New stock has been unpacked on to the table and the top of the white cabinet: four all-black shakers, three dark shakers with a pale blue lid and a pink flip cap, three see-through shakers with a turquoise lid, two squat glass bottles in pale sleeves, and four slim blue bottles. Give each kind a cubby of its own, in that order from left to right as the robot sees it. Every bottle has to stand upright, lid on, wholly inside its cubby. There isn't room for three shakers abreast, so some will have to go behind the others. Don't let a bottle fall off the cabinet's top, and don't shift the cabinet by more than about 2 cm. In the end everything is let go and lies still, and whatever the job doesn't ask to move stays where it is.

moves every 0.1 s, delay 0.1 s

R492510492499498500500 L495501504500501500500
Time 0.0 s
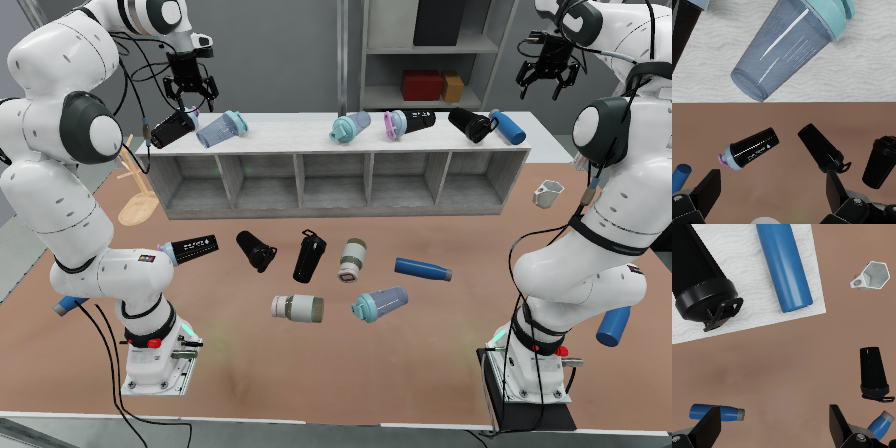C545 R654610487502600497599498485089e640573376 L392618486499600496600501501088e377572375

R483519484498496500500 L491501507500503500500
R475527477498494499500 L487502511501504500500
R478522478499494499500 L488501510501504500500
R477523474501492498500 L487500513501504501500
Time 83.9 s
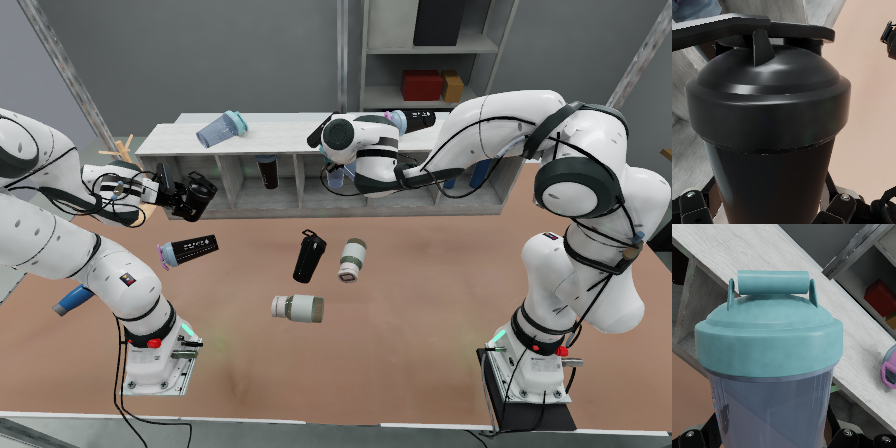C545 R509649469507564576573445540078e604577359 L375696469559566547543523413077e351573352

R484522510515512513490e465518487 L470507519504489493490
R484523512516511513490e463521487 L468507521504489494490
R483526513516511514490 L467507523504489495490
R485515514512507511490 L472505522503492498490
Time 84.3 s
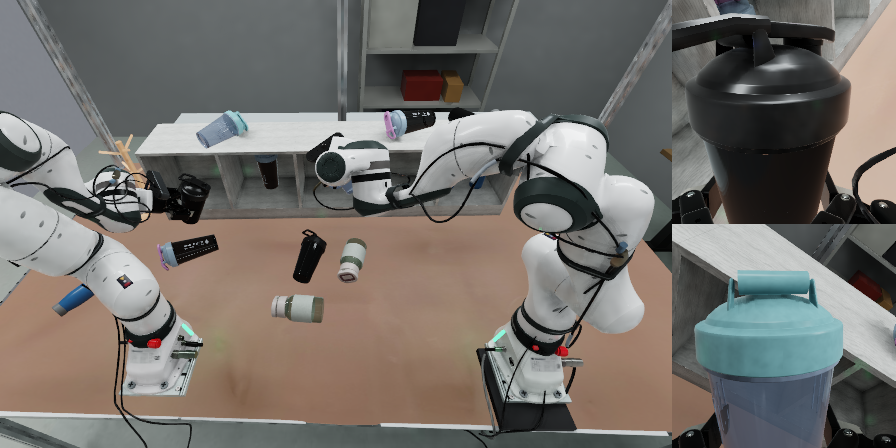C545 R508661468511558581583450525078e596581355 L371698470560555557557521420077e350573356

R486516517513507511490 L472505522502492499490
R486518519513507512490 L472505522503492498490
R485523520515508514490 L470505522504490497490
R485517518513505511490 L472505520503493499490
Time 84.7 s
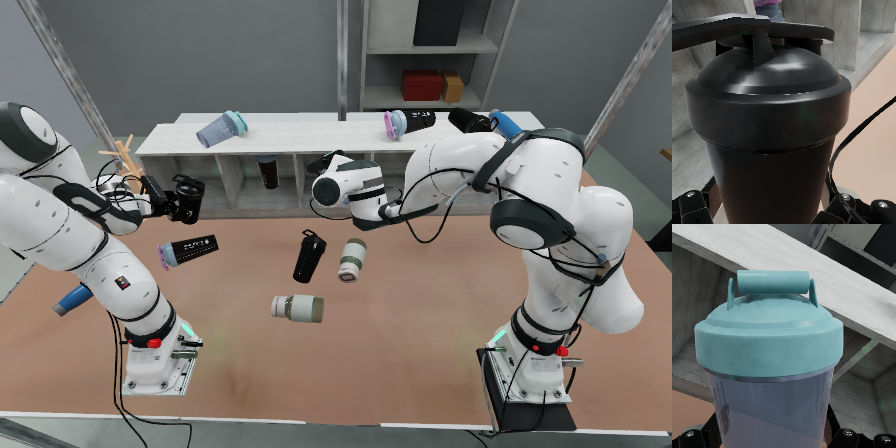C545 R507672470513553584589456513078e587587352 L367700472559548565566518427077e353573362

R485519520514505511490 L472507519502492499490
R485520521515505512490 L473506520502491498490
R485523524517506513490 L472507520503490497490
R483513522515504510490 L476507517502493500490
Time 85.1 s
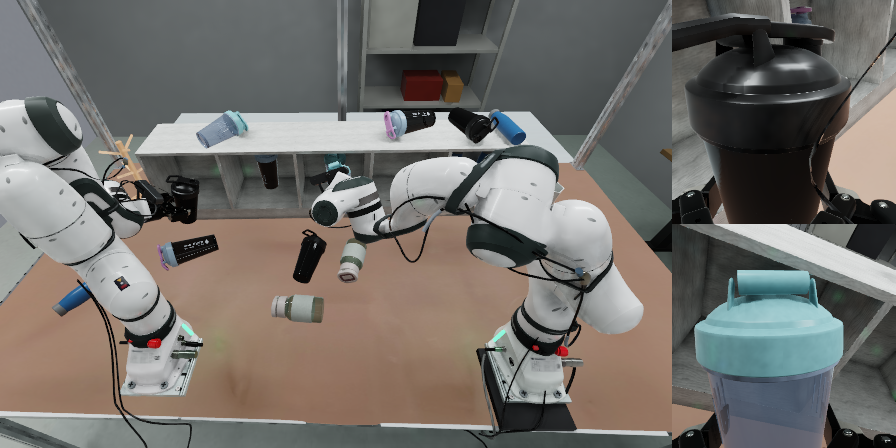C545 R508685472516547587593464502078e579595350 L363700475555541573575515436077e360572370

R481514524516504511490e468542495 L477510514501493499490
R480514525517504512490e468546496 L477509514502491498490
R481516525518504513490 L477507513503490496490
R481507522515502510490 L482508509501493498490
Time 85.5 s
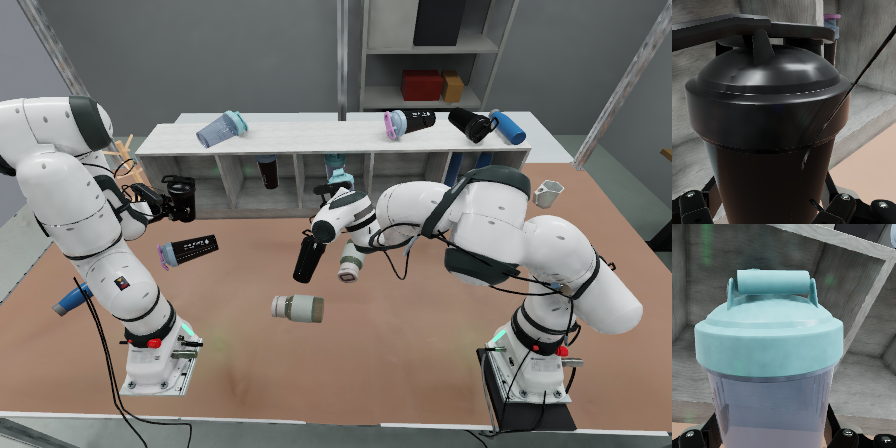C545 R510695475520540590596472491078e571605348 L359701478549535580582512445077e368574379

R480505521515501509490 L485509507501494498490
R479501520515500509490 L487507508501493497490e523511530
R480499519515501510490 L488505508502493495490e523512529
R481498518515501509490 L489506507501494496490
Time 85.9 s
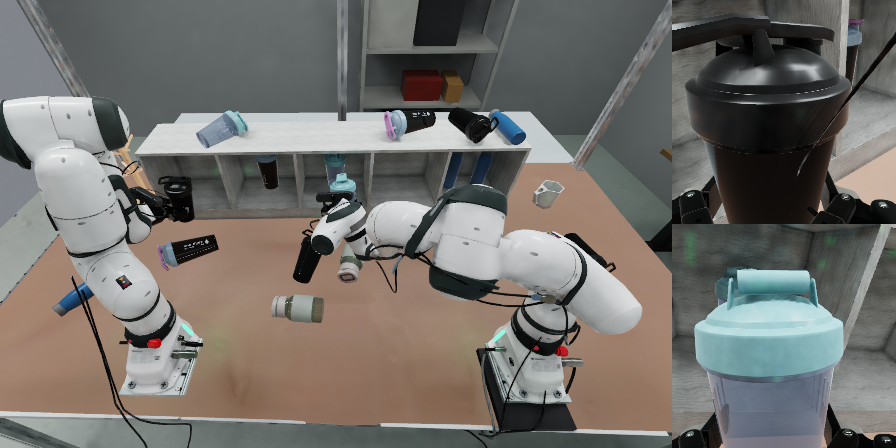C545 R510702479522532592597480484078e565615347 L356702479542531585588510453077e372575385

R482495517514500508490 L491507507500495496490
R482490514512500506490 L493506507499497497490e525512525
R483487513512500506490 L494505507499496496490e526512524
R483485513514501507490 L494505507499495495490
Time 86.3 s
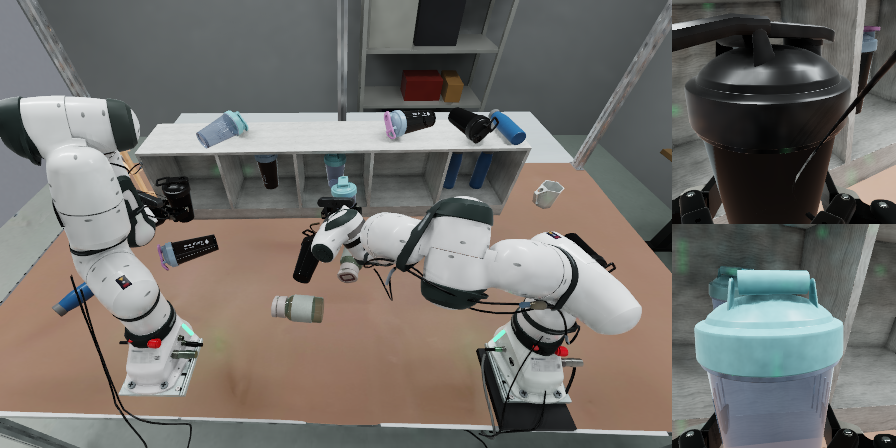C545 R510707481522527594597486481078e562622347 L355703480538527589591507459077e375577388

R484486514515502509490 L494505507499494494490
R484487514516502509490 L494505507500493494490
R484488513515501508490 L495504507500494494490e529514523
R483487511513500506490 L497503507500497496490e527514522
